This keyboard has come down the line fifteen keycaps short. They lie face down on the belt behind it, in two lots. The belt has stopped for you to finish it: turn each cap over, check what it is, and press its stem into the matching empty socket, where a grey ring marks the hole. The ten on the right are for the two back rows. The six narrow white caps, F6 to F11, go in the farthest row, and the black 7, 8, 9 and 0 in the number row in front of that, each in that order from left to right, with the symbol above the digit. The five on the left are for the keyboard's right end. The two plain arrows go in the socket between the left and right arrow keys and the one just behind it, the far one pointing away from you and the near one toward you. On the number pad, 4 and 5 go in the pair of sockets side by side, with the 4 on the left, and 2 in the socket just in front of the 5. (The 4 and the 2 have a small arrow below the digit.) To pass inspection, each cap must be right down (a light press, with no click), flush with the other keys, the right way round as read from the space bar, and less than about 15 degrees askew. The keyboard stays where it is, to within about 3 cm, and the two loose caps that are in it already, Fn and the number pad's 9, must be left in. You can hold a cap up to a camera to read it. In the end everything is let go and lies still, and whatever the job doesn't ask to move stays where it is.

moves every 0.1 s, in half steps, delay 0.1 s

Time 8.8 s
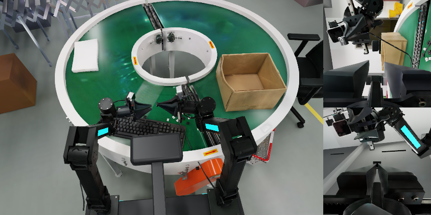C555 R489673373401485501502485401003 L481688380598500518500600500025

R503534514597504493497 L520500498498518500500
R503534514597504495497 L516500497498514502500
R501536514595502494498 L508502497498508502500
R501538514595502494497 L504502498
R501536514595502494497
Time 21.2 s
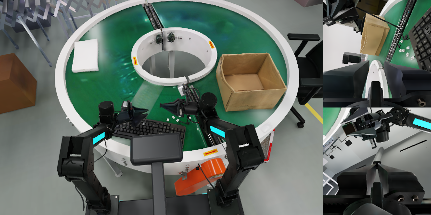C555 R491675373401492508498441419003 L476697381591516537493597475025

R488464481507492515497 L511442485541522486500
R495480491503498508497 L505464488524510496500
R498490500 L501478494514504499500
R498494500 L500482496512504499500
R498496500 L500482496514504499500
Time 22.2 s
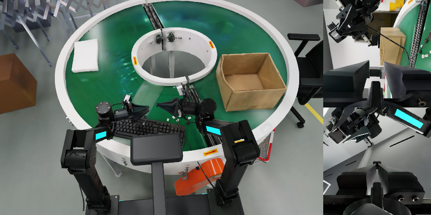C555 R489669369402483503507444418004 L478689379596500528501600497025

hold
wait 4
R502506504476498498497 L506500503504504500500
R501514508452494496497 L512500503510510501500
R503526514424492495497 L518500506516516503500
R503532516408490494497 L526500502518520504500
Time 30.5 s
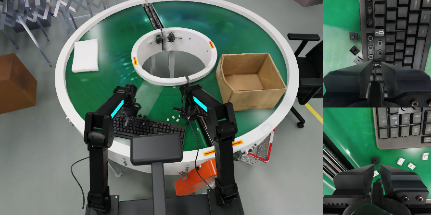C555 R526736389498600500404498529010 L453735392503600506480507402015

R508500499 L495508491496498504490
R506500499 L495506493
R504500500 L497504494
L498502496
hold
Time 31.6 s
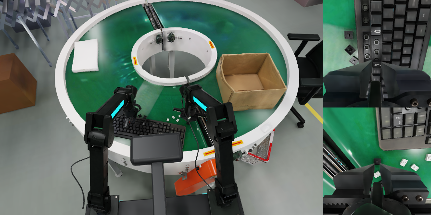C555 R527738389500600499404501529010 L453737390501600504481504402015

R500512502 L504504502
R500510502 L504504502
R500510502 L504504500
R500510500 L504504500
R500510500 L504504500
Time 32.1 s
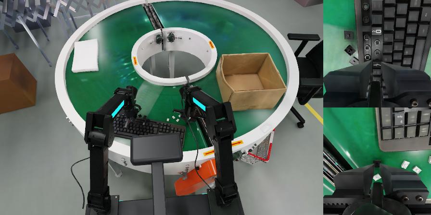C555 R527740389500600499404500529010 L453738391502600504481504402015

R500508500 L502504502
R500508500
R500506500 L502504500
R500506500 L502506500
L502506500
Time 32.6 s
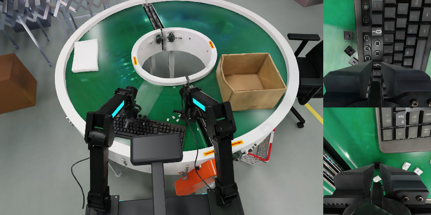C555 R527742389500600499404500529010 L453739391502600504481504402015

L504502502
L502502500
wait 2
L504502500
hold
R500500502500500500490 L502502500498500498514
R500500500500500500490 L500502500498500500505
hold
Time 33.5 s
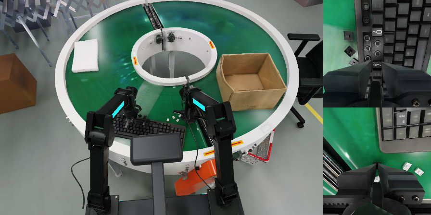C555 R527742389500600499404501529004 L453739391502600504481505402018

hold
hold
R498482500 L500498500
R498464500 L500494500
R490436497516496522497 L500490500
R480414494533492539497 L500486500
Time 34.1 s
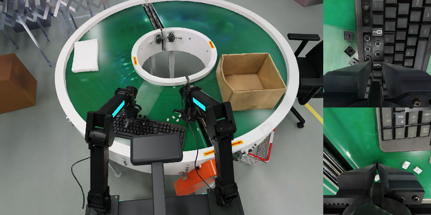C555 R527739388499600500404499529004 L453739391502600503481504402018

R462394495549484561497 L502470502509502493500
R446384493558476569497 L502454502517504485500
R435378486562468576497 L512426501537516465500
R429374486564464576497 L520410504555524451500
R425374481564460574497 L536398503570534440506
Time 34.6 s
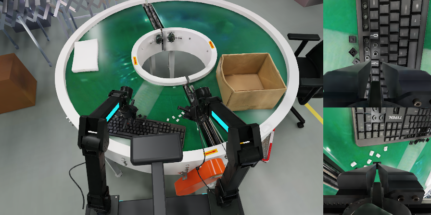C555 R518714383445577534419442501004 L455729388522596518478523405019

R422372477566458572497 L548394502576540436506
R422370473566454570497 L554392497580544439500
R425366467566452568497 L559390493582546439500
R431372466563454560497 L559388489583550443500
R435378462562454552497 L562386485585554447500
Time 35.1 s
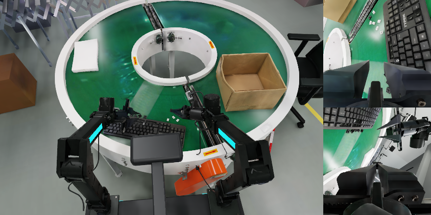C555 R502692378409525533461421453004 L465711384568558545480574436024

R443394463556458543497 L558388481584552453500
R449404461551462539497 L554394477580550457500
R461422466542470530497 L542412476565540468500
R470434471534476523497 L534426477554532477500
R486458481521486512497 L522450484533518489500
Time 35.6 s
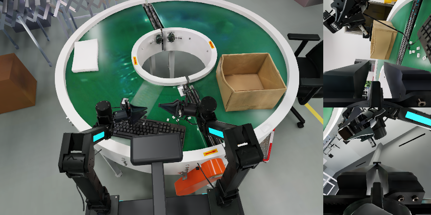C555 R490673372401487509501439421003 L476693381594507533497599487024

R493480485510492505497 L509470491518508496500
R499492492 L502482496508502499500
R499494494 L500486496508502499500
R499494494 L500488496506502501500
R498494496 L500488496506502501500
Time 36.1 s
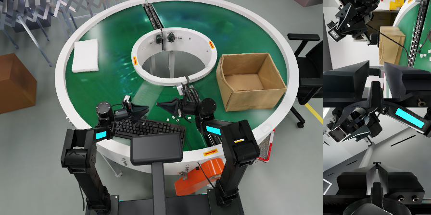C555 R489669370402483504506443418003 L477690379596501528501600495024

R498496496 L500488498506500501500
R498496498 L500492500
L500494500
hold
hold
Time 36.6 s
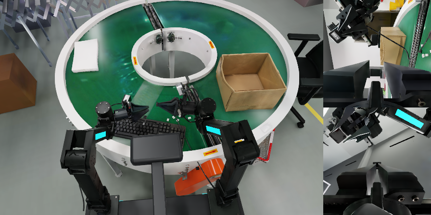C555 R489669370401483503507444418004 L478689379596500528500600498024

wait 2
R502508504522502498497 L506500503500504500500
R503516508545504496497 L512498503500510500500
R505526512569508494497 L520502504500516500500
R505530516585508495497 L524504500498520500500
R504532518595508494497 L526504498496520500500
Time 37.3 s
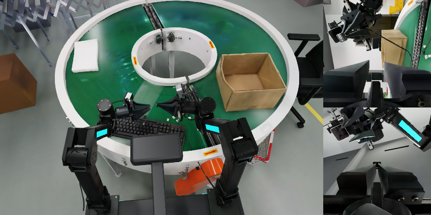C555 R489672371401485500504470405003 L480688380598500522500600500024

R504532518597508495497 L528504498496520500500
R504532518599508495497 L524504498496518502500
R504536518597506495497 L518506498496516502500
R504538518595506494497 L510506499496510500500
R502538518595504496497 L504508498496504500500
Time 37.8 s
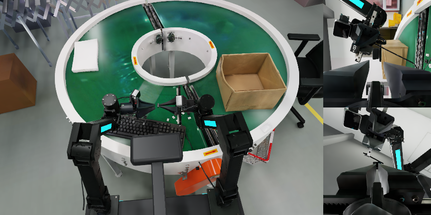C555 R490678375401490495500545411003 L485687380600500509500600500024

R502538520593504496497 L502504498
R502538520593504496497 L500504498
R500538520589504498497 L500504498
R498540518587502498497 L500504498
R493532513577502497497 L500504498
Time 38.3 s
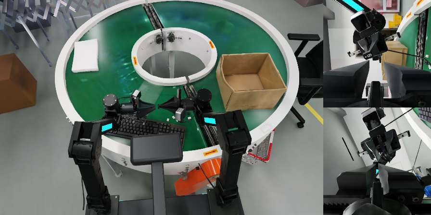C555 R490684379400496492499594465004 L485688380600500508500600500024

R487526509566502498497 L500504500
R490516503538502499497
R496510504516502499497
R502506504
R502506504
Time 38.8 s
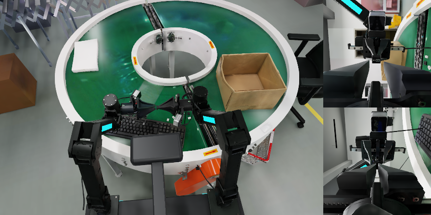C555 R488687380400499492499600501003 L485688380600500508500600499024

R502506504
R502506504
R502504504
R500504502
hold
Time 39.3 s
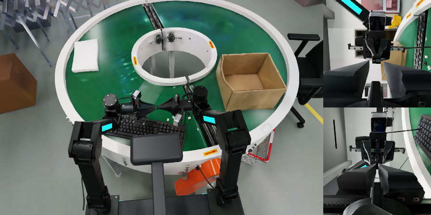C555 R488688381400500492500600501004 L485688380600500508500600499024

hold
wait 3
L506500499500506500500
L512500497502510500500
L512498497502508500500
L508496497
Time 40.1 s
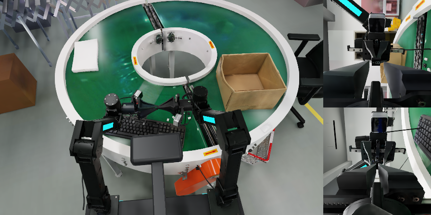C555 R488688381400500493500600500004 L487689380600500504500600498024

L504496500
L502496500
L500496502
L500496502
L500496502
hold
L500498500502500500484
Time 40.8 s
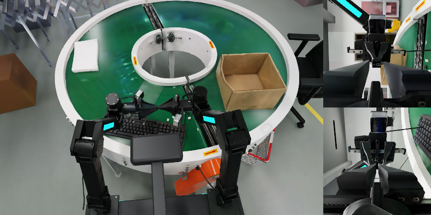C555 R488688381400500493500600500004 L487688380600500503500600498024

L500498500502500500484
L500498500502500500491
L500498500502500500493
L500498500502500500494
L500498500500500500494
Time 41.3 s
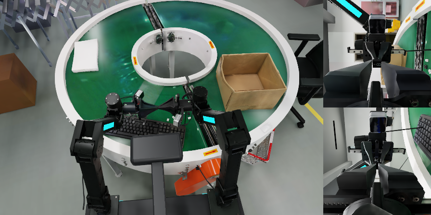C555 R488688381400500493500600500004 L487688380600500503500600498015

R500498500500500500514
R500498500500500500507
hold
hold
hold
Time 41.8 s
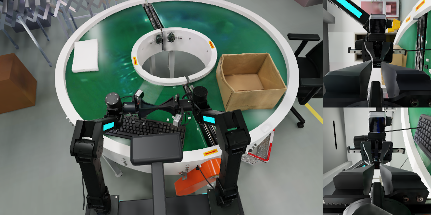C555 R488688381400500493500600499010 L487688380600500503500600499015

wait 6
R516502503496502500500 L492504501498498500490
R532506507490504499500 L482506502496494502490
R543516514464516493500 L474516504484484505490
R543524514441526489500 L467526509473476510490
R544534522421536487500 L465542515462464517490
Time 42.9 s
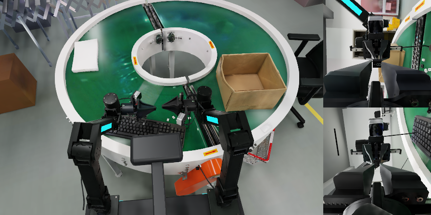C555 R493689383400502499502599486010 L484689380600502508498600492015

R547544530413544484500 L460554519454458522490
R549550533407548484500 L456562518451454528490
R547552530407548482500 L454564518451454532490
R547556530409550482500 L456566516451456536490
R547554530411552480500 L456564516450458540490
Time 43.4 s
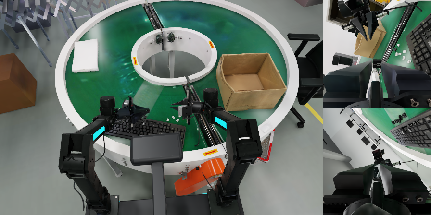C555 R504698390407525526497568427010 L476700384589529535489588455015

R547556530413556480500 L456564516452460544490
R548556528416558478500 L457564512452462546490
R548560528418562475500 L459566510452464548490
R548564526420562473500 L457572508451464550490
R546566524422564469500 L457572504451468554490
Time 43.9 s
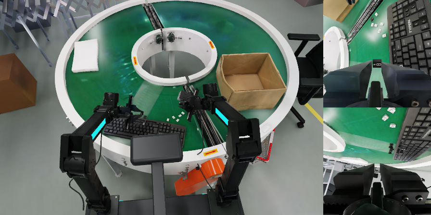C555 R515710398431562536464514408010 L466713388560570539481560422015

R548568524425566467500 L458572502451470556490
R546570520431568462500 L462570499453474558490
R547572518434568456500 L462570495453478558490
R543572516440566452500 L469562491459482553490
R539574510446564449500 L471554487464486547490
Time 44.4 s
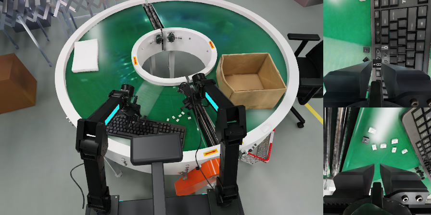C555 R525725405471594519422489439010 L460728391518597518479521405015

R528564498460548458500 L479544488475490530490
R519556494473534467500 L483538488486494519490
R511532493485518483500 L487524489493496509490
R506514497495508493500 L489512493495498506490
R504504500 L490508495495498506490
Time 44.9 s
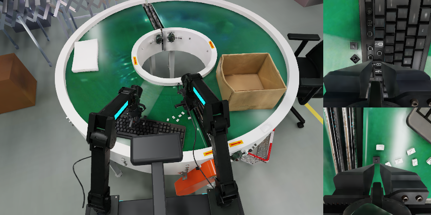C555 R529736405500600500406500466010 L459735390502600506481506402015

R502504502 L492508495
R502506502 L493508493
R502506500 L491506491
R502504500 L493504493
R502504502 L494504495
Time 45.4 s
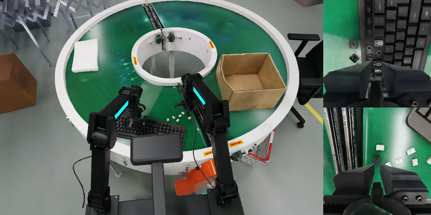C555 R529736405500600500406500467010 L458735390500600505481505402015

R502504500 L498504498
hold
hold
hold
hold
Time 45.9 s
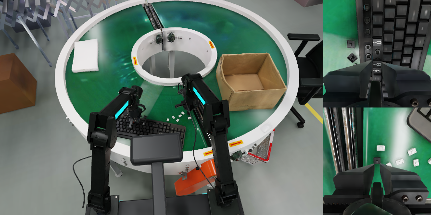C555 R530736405500600500405500467010 L457736390499600504482504402015

R500506500 L500504500
R500514502 L500510500
R500518502 L500510502
R500520500 L500508502
R500514500 L502504502
R500510502
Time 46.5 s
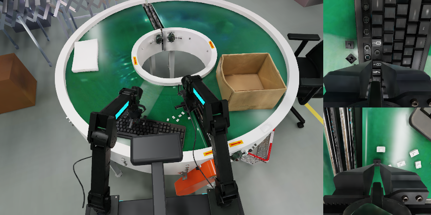C555 R530739405500600500405500467010 L457737390499600504482504402015

R500510500 L500502502
R500512500 L500504502
R500510500 L500504502
R500508500 L500504502
R500506500
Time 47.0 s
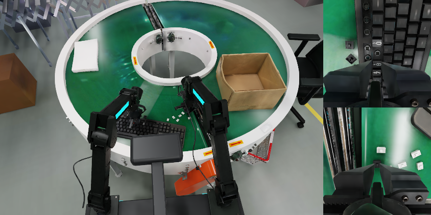C555 R530741406500600500405500467010 L457738390499600504482504402015

R500506500 L500506500
R500506500 L500508500
R500504500 L500506500
R500504498
hold
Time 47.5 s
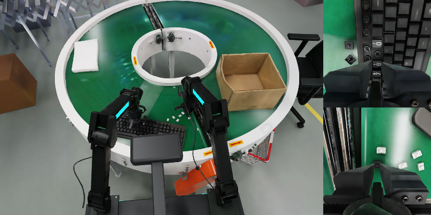C555 R530742406500600500405500467010 L457739390499600504482504402015

hold
hold
hold
R500500500498500500490 L500502500500500498514
R500500500498500500490 L500502500500500498505
hold
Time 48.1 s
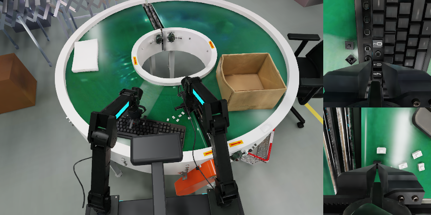C555 R530742406500600500405500467003 L458739390500600505482505402020

L501500494
L500500496
L502498496
L502498496
R500482498 L500496496
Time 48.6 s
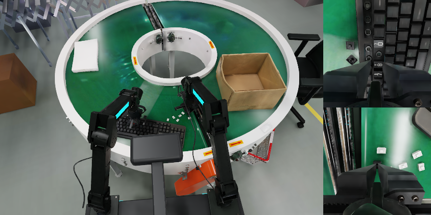C555 R530742406500600499405500467003 L458739390500600505482505402020

R498464498502500500497 L502492496
R487432493516500524497 L500488498
R475406490528502545497 L500486498
R455380484542502570497 L502470500509504493500
R440372475547500582497 L504456502515506485500
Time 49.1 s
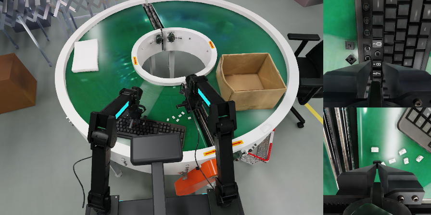C555 R528730401483598507406486468003 L458738389501600504482504402019

R421366463548492593497 L512432505537516465500
R413362458548486597497 L521418512557524449500
R412364450546480594497 L533402515572534438505
R412362446546474592497 L543396516578540435505
R418366447543470584497 L549392508580546435500
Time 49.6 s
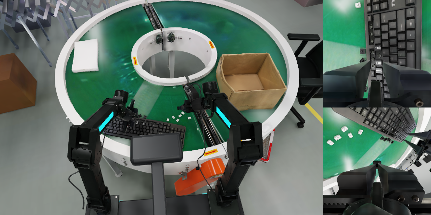C555 R512703389424557529436440452003 L460723385536588530477540411022

R425370445541466576497 L552388505584548437500
R434384448537468563497 L554386499586552441500
R444396449533470553497 L553382493589554446500
R452404452530474545497 L551384487587552451500
R454412450529474539497 L550386480586552455500
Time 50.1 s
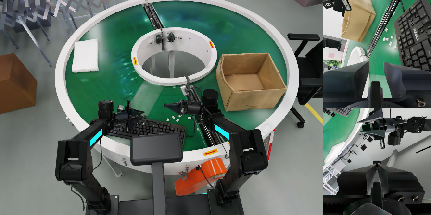C555 R496681377402504517485434427003 L471704382582536544485588455024

R464426455523480530497 L540406481571542466500
R471440461520484524497 L530422481558534475500
R486464477511490515497 L517446485537520487500
R495478488505496509497 L509466489523510494500
R501486494 L503480494512504499500
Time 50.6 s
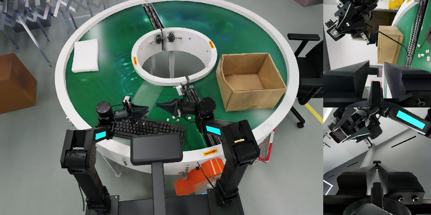C555 R489670370401484503506442419003 L477691380596502529500600493024

R500488496 L502484496510502499500
R500490496 L502486496510502501500
R500490496 L502484498512502501500
R500492498 L502488498508502501500
R498494498 L502492498506500501500
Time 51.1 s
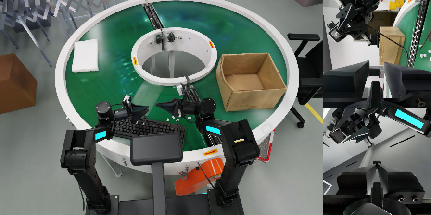C555 R489669370401483503507443418004 L477689379596501528500600496024

R500496498 L500494498
hold
hold
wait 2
R501514508512500497497 L506500503500504500500
R503528516525498494497 L510500503500508500500
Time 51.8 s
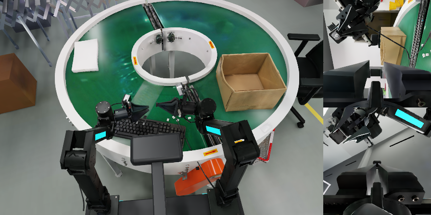C555 R489669370402483503507444417004 L478688379596500528500600498024

R506554527543496488497 L520500504500516500500
R507568533558494483497 L524502502498520500500
R503576534564494482497 L528502500498522500500
R501578534564492482497 L526502500498522500500
R492562523551492487497 L522500500498518500500
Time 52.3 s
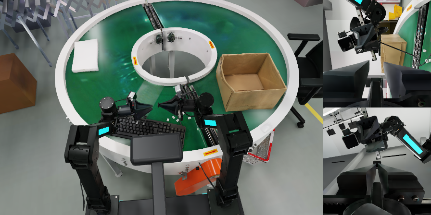C555 R490681378400493497505477403004 L482688380599500516500600499024

R487546515541494490497 L518500500498514500500
R488526505525496494497 L510502499498508500500
R494514499510496497497 L504502498
R498506498
R498502498
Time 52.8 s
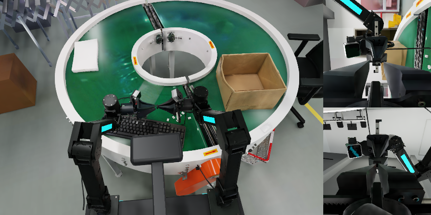C555 R488688381400500494506499400004 L485688380600500508500600500024

R498502496
R498502496
R498502496
hold
hold
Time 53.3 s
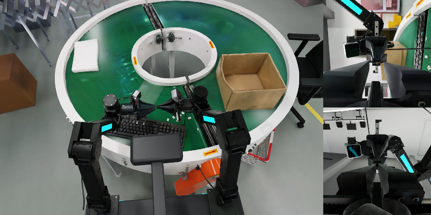C555 R488689381400500493507499400004 L485688380600500508500600499024

hold
L506500503
L510498503
L512498501
L508500501
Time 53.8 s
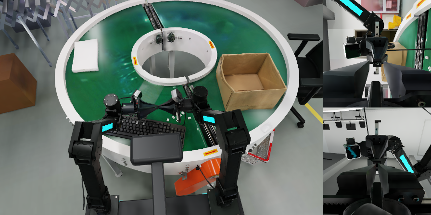C555 R488689381400500493507499400004 L486688380600500507500600499024

L504500504
L502500504
L500500504
hold
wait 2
L500500502500500500484
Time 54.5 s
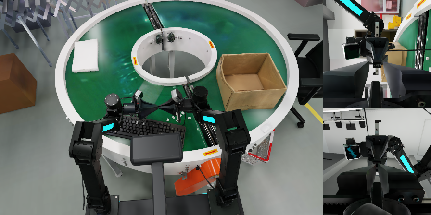C555 R488689381400500493507499400004 L487688380600500507500600498024

L500500500500500500484
L500500500500500500492
L500500500500500500494
L500500500500500500494
L500500500500500500494
R500500500500500500514
R500500500500500500507
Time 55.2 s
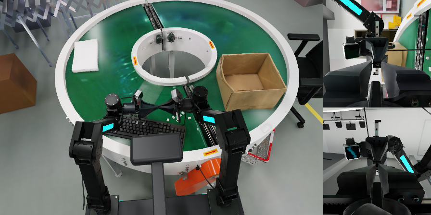C555 R488689381400500493507499400005 L487688380600500507500600499015

hold
hold
hold
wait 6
R514504503496502500500 L492504501498498502490
R528506506492504499500 L482506502494496501490
